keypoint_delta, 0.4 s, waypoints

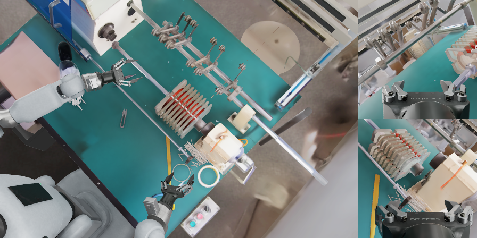R 21 1239 87, 41 55 72, 86 -49 -11, 91. L -172 1248 543, 87 29 39, 21 50 -84, 76. Camera 1407, 0 97 25, 100 0 0

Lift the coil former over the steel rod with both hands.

R511511548511508488488491514 L501508499490515497517501476
